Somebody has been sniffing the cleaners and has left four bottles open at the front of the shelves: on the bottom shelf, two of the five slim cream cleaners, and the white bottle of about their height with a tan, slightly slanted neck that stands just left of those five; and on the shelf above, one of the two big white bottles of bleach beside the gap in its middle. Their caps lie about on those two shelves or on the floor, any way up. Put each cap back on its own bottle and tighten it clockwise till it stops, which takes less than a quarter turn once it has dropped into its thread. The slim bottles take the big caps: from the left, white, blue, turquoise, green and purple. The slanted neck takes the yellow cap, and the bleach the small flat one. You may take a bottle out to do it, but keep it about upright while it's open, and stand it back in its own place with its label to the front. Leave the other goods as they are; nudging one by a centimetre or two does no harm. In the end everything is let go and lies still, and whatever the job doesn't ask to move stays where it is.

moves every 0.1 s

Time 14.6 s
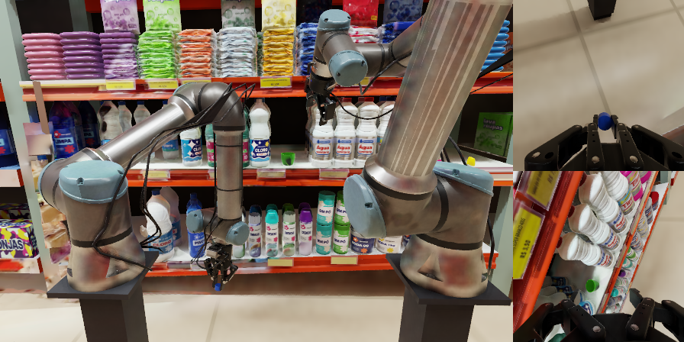C515 R549522497500577564534560428087 L463679495488598486408494538027

hold
R500500502
R497500506501497498500
R492499513504492495500
R486499520507487492500
R479499528510482489500
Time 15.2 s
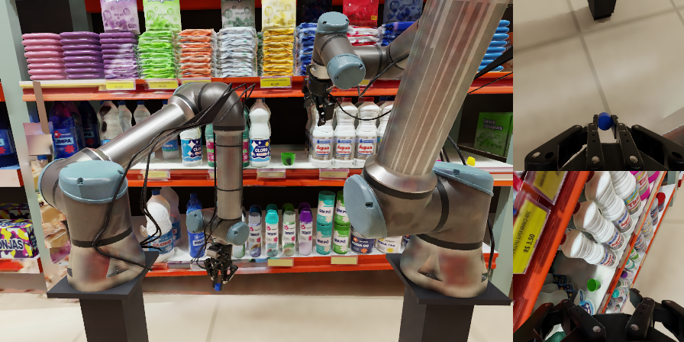C515 R547522500499575566540561432087 L463679495488598486408494538027

R473500533512477485500
R467502537515473482500
R461503538517470478500
R456504538520468476500
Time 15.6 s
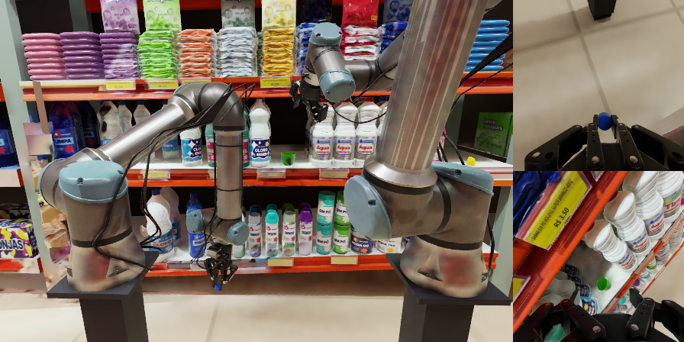C515 R540522508494567574562561450087 L463679495488598486408494538027

R453505536522467473500
R451507533524467471500
R450508528525468470500
R450509522526469469500
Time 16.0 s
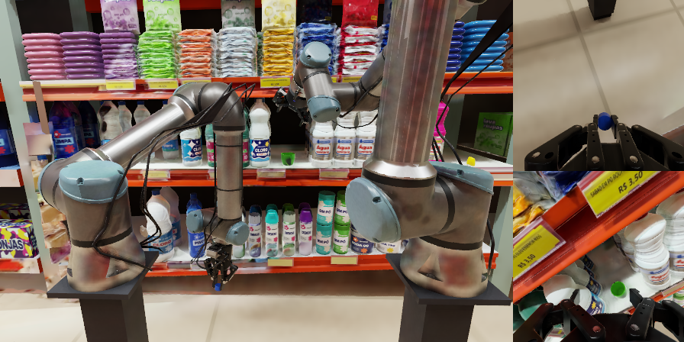C515 R528524517487554583585550481087 L463679495488598486408494538027

R452510516527471469500
R454510510526473470500
R458510505526476471500
R462510500524479473500
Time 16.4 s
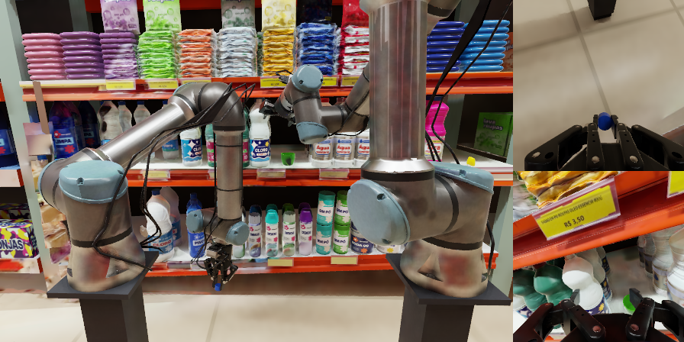C515 R517526520479540589596527511087 L463679495488598486408494538026

R466509497522482476500
R472508495519485479500
R478507494516489483500
R484505495512492488500
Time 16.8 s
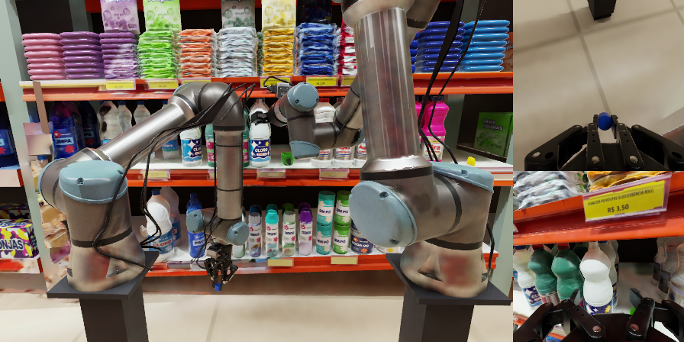C515 R510528519473529592596507526087 L463679495488598486408494538026

R490504497508495492500
R494502498504497496500
R497501499502498498500
hold
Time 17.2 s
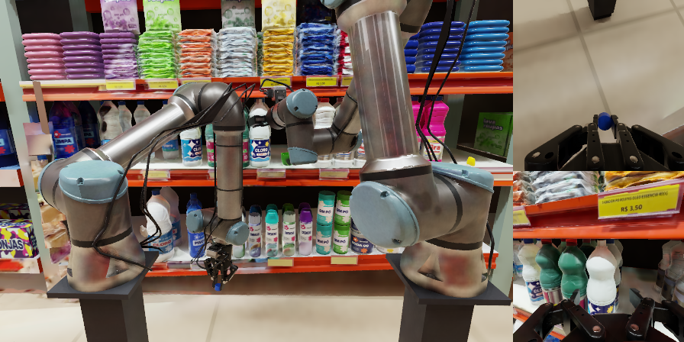C515 R508529518471526592595500530087 L463679495488598486408494538026

hold
hold
hold
hold
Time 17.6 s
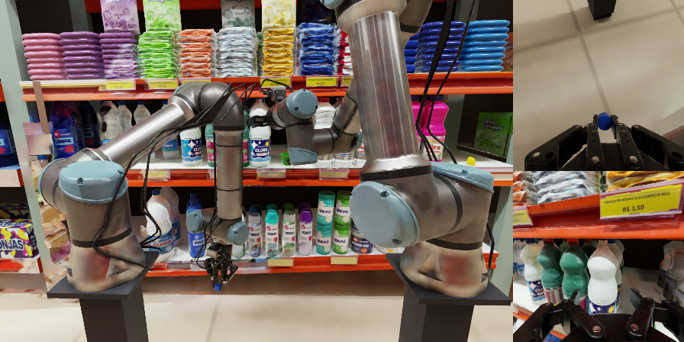C515 R508529518471526592595500531087 L463679495488598486408494538026

hold
hold
R501500501500501500490
R500500501500501500490
R500500501500501500490
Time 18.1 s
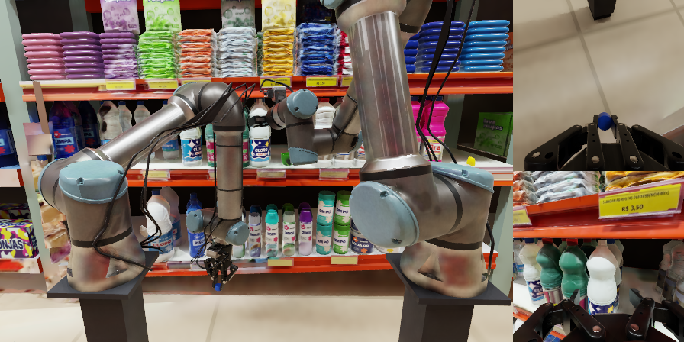C515 R508529518471526592595500530084 L463679495488598486408494538026

hold
hold
hold
hold
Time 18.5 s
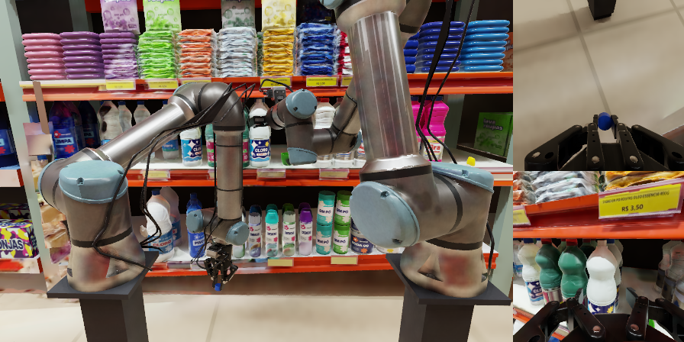C515 R508529519472526592596500529078 L463679495488598486408494538026

R494499517
R483498549
R478498566
R481498559
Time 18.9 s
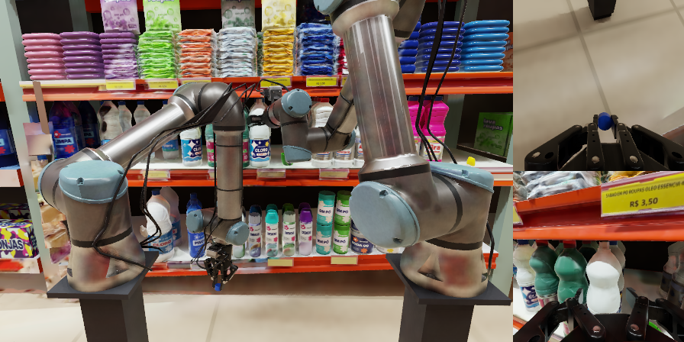C515 R505528527471526592596500530078 L463679495488598486408494538026

R487499542
R494500524
R498500512
R500500506
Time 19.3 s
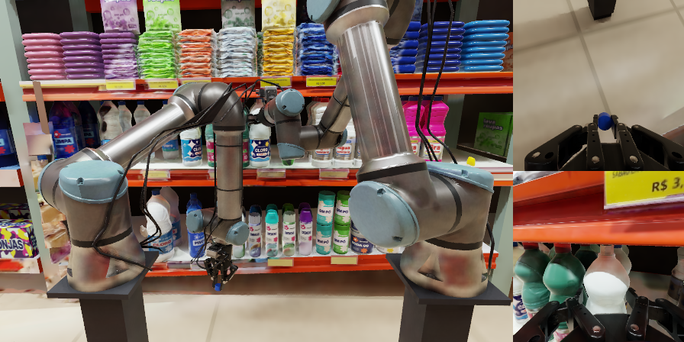C515 R502528535471526592596500530078 L463679495488598486408494538026

R501500503
hold
hold
hold
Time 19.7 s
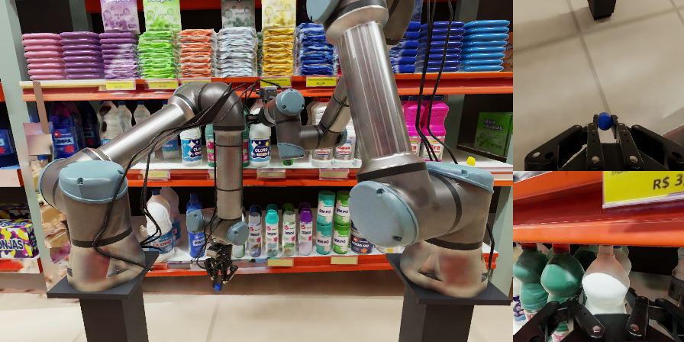C515 R502528535471526592596500530078 L463679495488598486408494538026

hold
hold
R500500499500500500460
R500500499500500500460
R500500499500500500460
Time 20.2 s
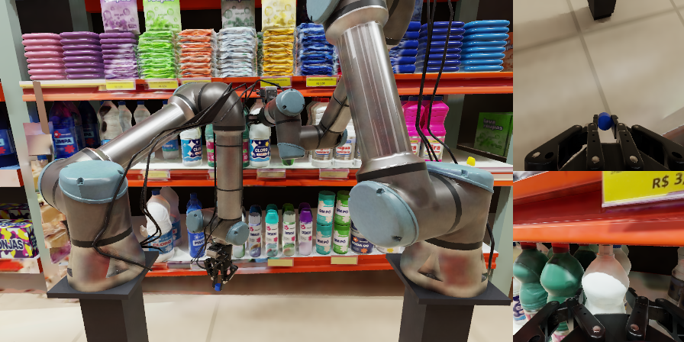C515 R502528535471526592596500530072 L463679495488598486408494538026

hold
R499498500500500500460
R499497500500500500460
R499497500500500500460
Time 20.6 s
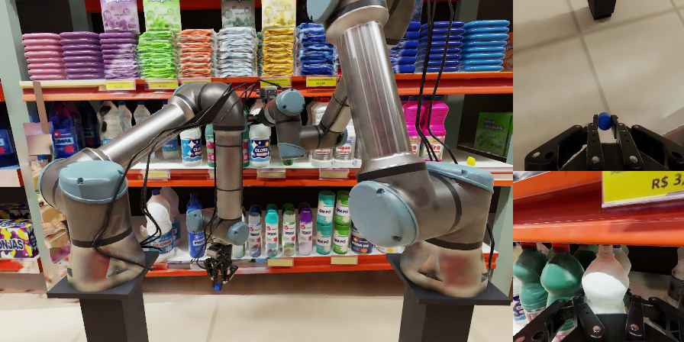C515 R502528535471526592596500530065 L463679495488598486408494538026

R499497500
R499497500
R499497500
R499497500
R500497500
R500497501
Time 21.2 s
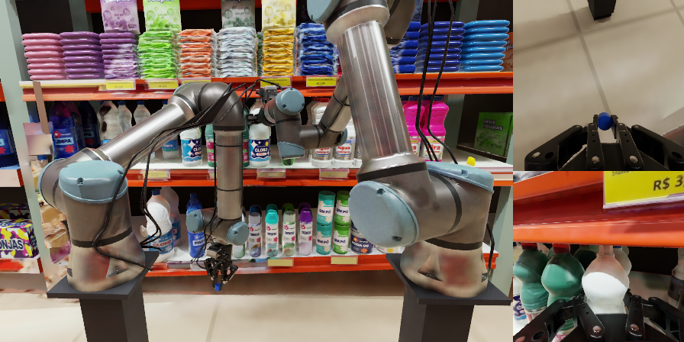C515 R502528535471526592595500530065 L463679495488598486408494538026

R500498501
hold
hold
R498500483
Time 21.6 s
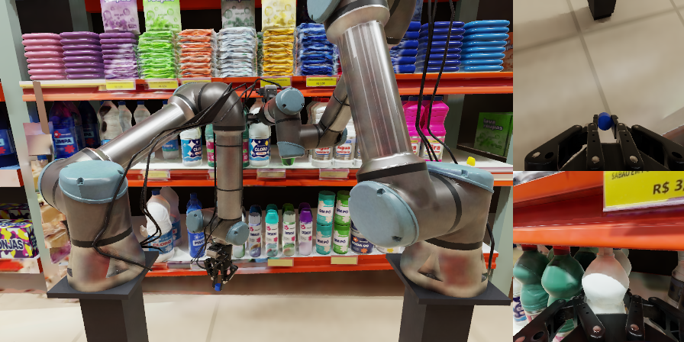C515 R502527535471526592596500530065 L463679495488598486408494538026

R495500446
R495501409
R497502399
R499502419
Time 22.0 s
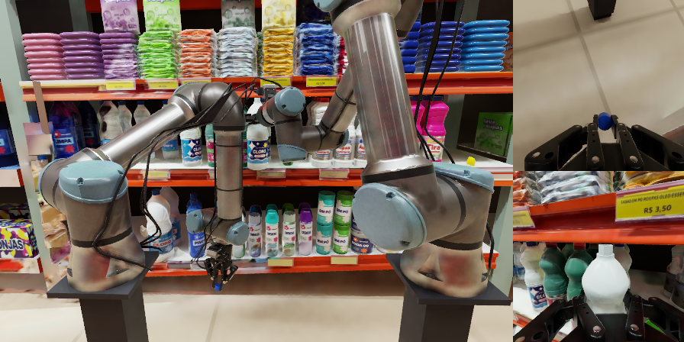C515 R501527519471526592595500530065 L463679495488598486408494538026

R501502446
R502502470
R501502485
R501502492
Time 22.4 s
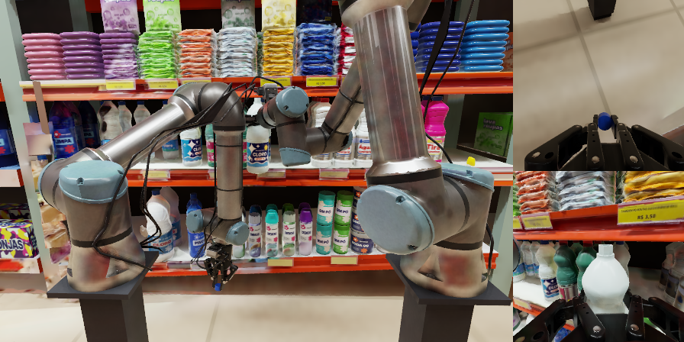C515 R501527509471526592596500530065 L463679495488598486408494538026

R501502497
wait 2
R500500502
R500500502
R500500502 L497494497499498502490
R500500502 L489478487497494505490
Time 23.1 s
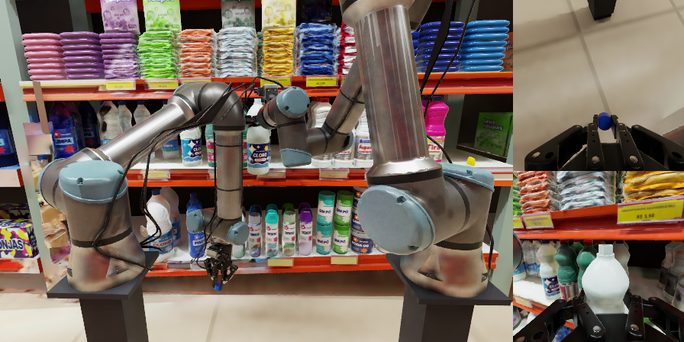C515 R501528508471526592596500530065 L462679494488598486407494537026

R500500502 L476455472494489509490
L459429454492484515490
L443408435490479520490
L450423444492483517490
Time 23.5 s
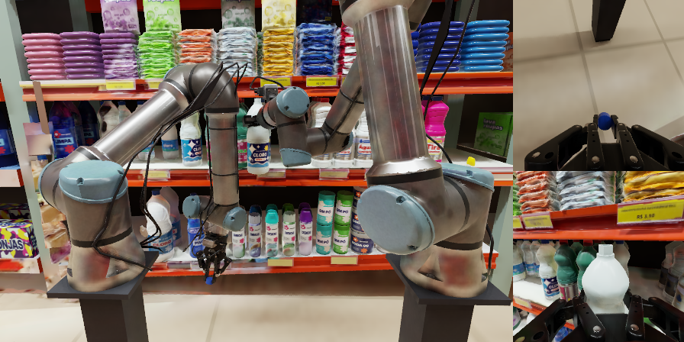C515 R501528508471526592596500530065 L454664485480595478405486527026

L440415433492481520490
L432413425492480521490
L444431439494484517490
L439430433494484518490
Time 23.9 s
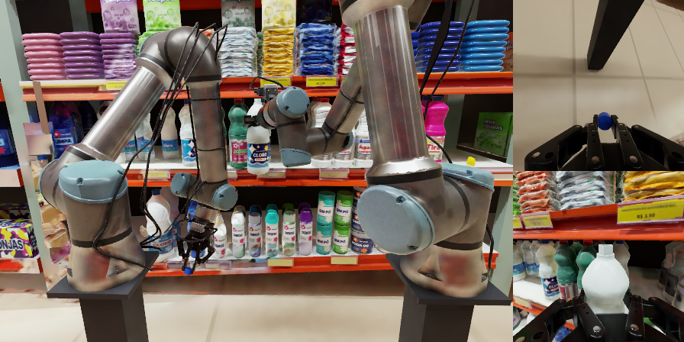C515 R501528508471526592596500530065 L440644470469590468405472513026

L442438437495486517490
L451449446496488515490
L464464461498492511490
L478479475499495507490
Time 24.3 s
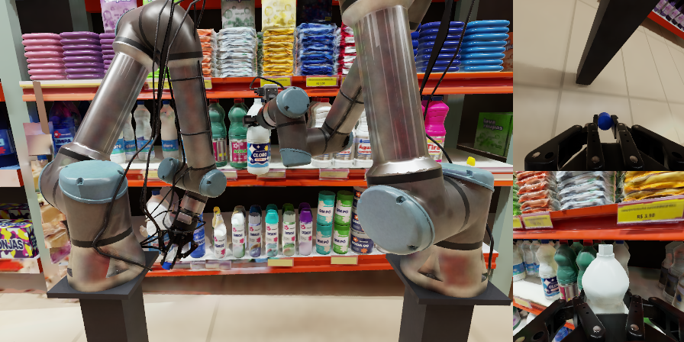C515 R501528508471526592596500530065 L428632457462584462408461505026

L488489487499497504490
L494495493
L497498497
L499499499
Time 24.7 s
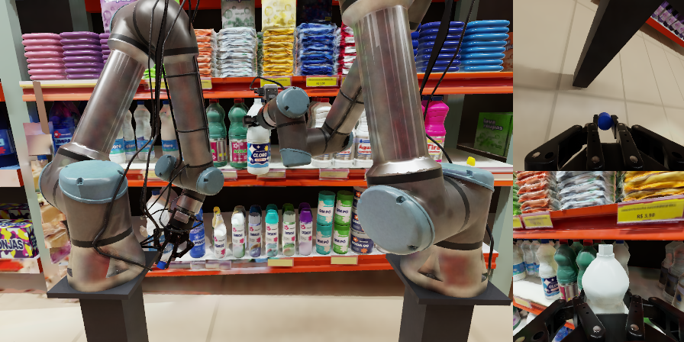C515 R501528508471526592596500530065 L426630454460583461409458503026

hold
hold
L505496505502499499490
L521485518506495499490
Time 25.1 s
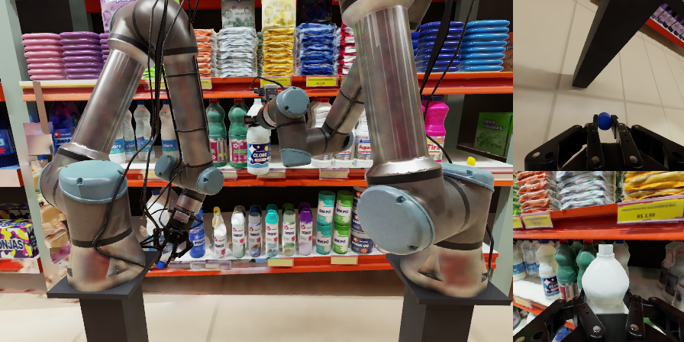C515 R501528508471526592596500530065 L426629454460583460409458503027

L542464537512489497490
L566436556518482496490
L585401569523476493490
L572412557519479494490
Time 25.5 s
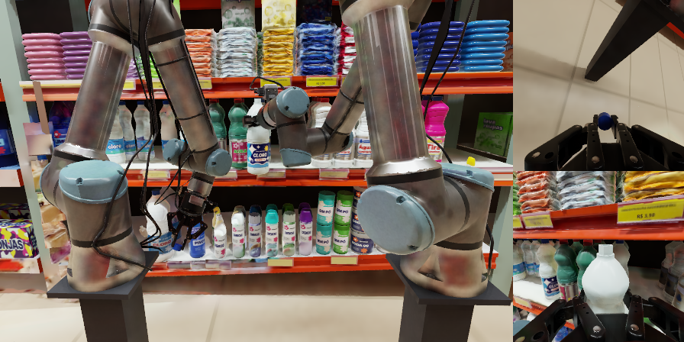C515 R501528508471526592596500530065 L439617466468589467409461486027

L577382556521475492490
L555408538515481494490
L558376535518476491490
L542403524513482493490
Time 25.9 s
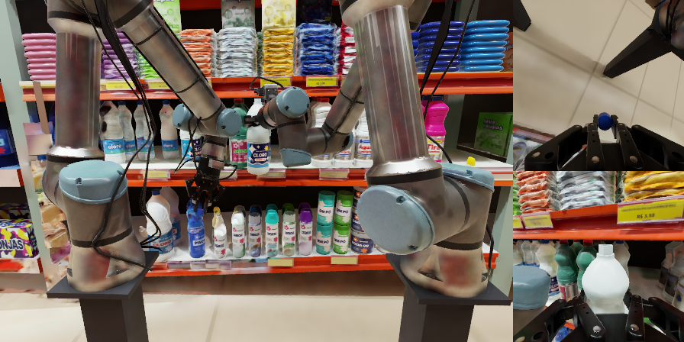C515 R501528508471526592596500530065 L455591477478595476412470463027

L543369519516476490490
L531397511512482492490
L528368503513477489490
L519398499510483491490
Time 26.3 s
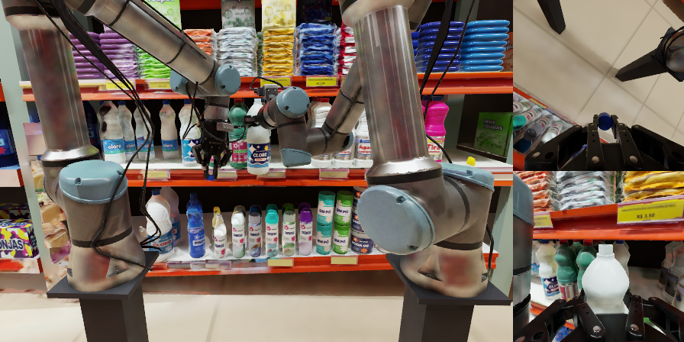C515 R501528508471526592596500530065 L463564481489598484418482446027

L513376490511479489490
L505369480511478488490
L501394482508482490490
L496400477507483490490
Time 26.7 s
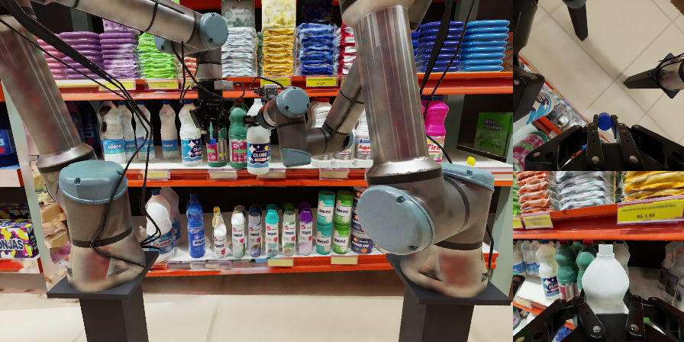C515 R501528508471526592596500530065 L465535478500600492428494431027

L494424480505487492490
L495447485504492494490
L496467490503495496490
L498482494502498498490
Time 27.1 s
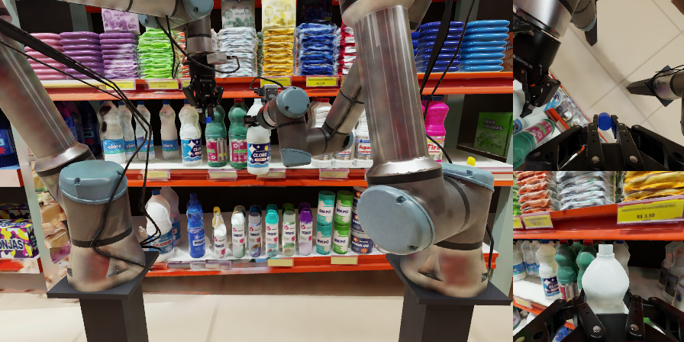C515 R501528508471526592596500530065 L464521474506600495434500425027

L500491497
L501496499
L501498500
hold
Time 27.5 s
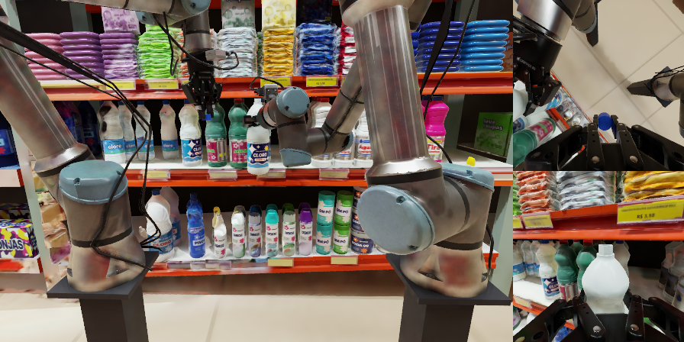C515 R501528508471526592596500530065 L464519473506600496434501425027

hold
L506496504500498500490
L519487512500494501490
L539475525500487503490
L560464537500481504490
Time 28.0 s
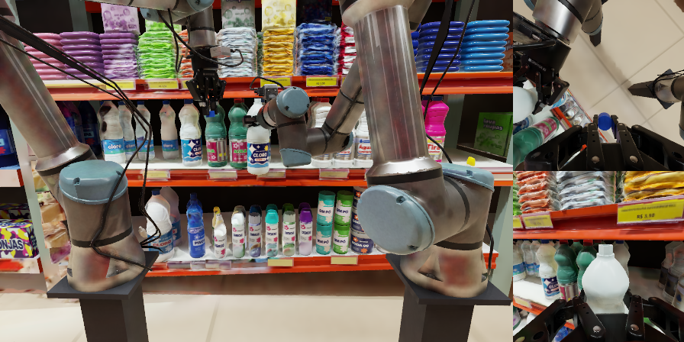C515 R501528508471526592596500530065 L468516476506600497438501422027

L580457546500475505490
L594456550501472505490
L599460549501471505490
L593468543502473504490
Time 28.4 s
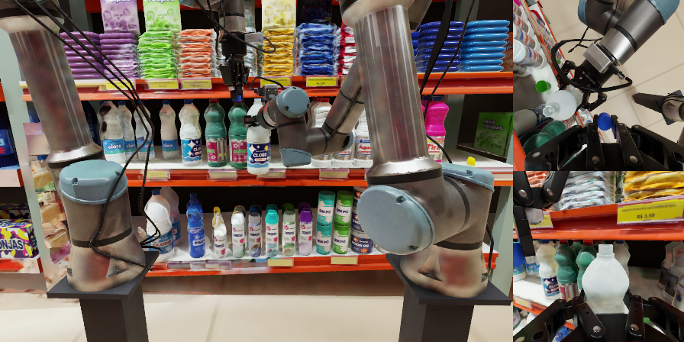C515 R501528508471526592596500530065 L489505487502600498456499410027

L574478532502479503490
L550487521501486502490
L530494512501492501490
L515498506500496501490
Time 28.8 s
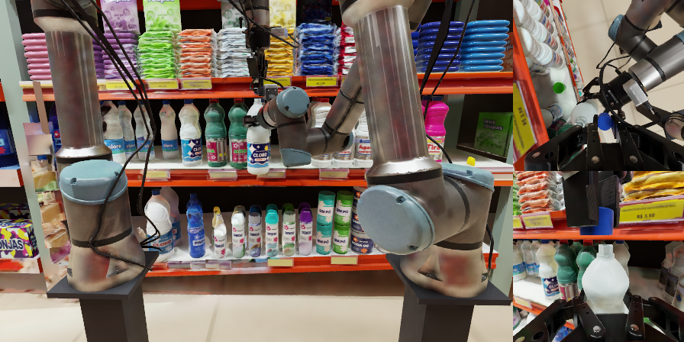C515 R501528508471526592596500530065 L503501493501600500469500405027

L507500503
L503501502
L502501501
hold
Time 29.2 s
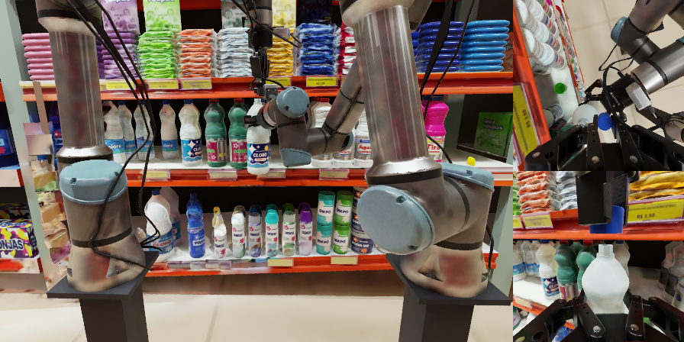C515 R501528508471526592596500530065 L504501494500600500470500405027

hold
R501501493500497500490
R505503477500491500490
R508505459500485500490
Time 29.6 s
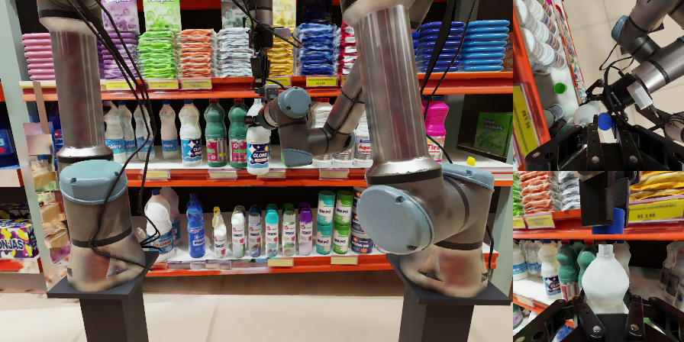C515 R501528507469526591595500532065 L505501494500600500470500405027

R509505453500483500490
R507504461500486500490
R505502473500491500490
R503501485500495500490
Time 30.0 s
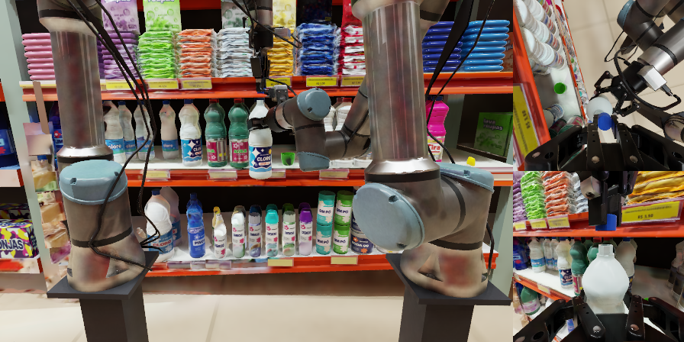C515 R503529497458526587590500543065 L505501494500600500470500405027

R502501492
R501501496
R501500498
hold
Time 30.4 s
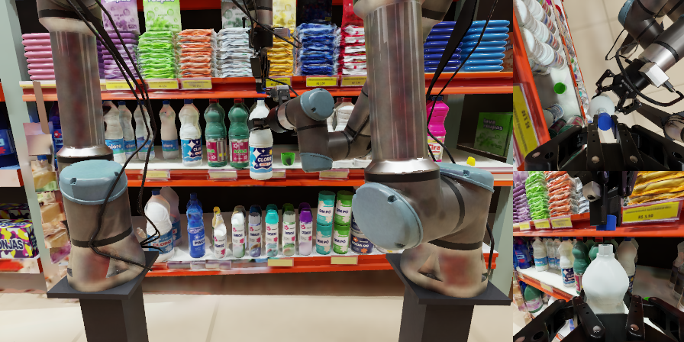C515 R503529496457526586589500545065 L504501494500600500470500405027

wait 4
L499502502
L498503503
L498506503
L498508503
L499509502
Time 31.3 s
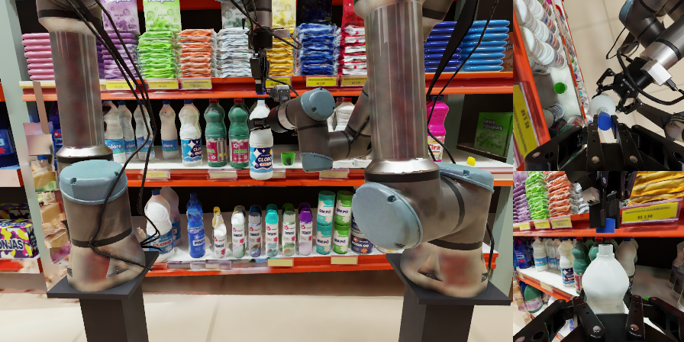C515 R503529496457526586590500544065 L504502494500600500470500405027

L500507501
L500507500
L500506500
L500506500
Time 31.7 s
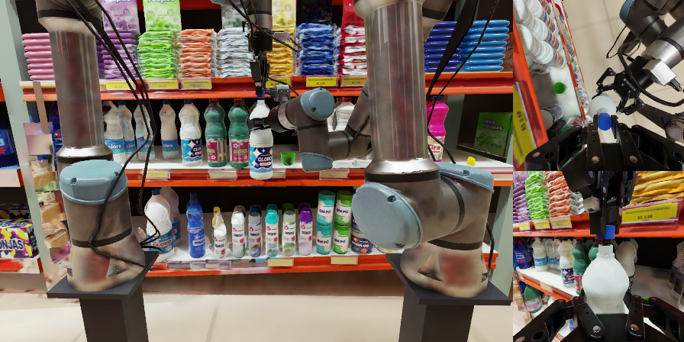C515 R503529496457526586590500544065 L504503495500600500470500405027

L500506500
L500506500
L500505500
L500504500
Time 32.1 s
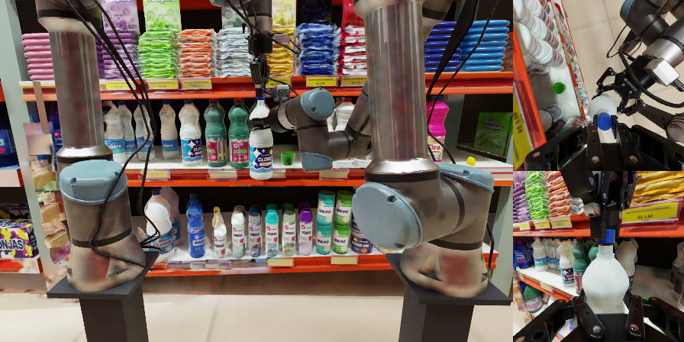C515 R503529496457526586590500544065 L504505495500600500470500405027

L499504500
L499504500
L499504500
L500504500
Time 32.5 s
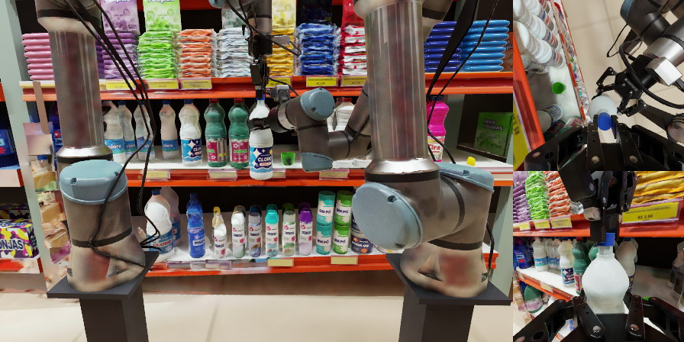C515 R503529496457526586590500544065 L504506495500600500470500405027

L500504500
L500504500
L499504500
L499504500
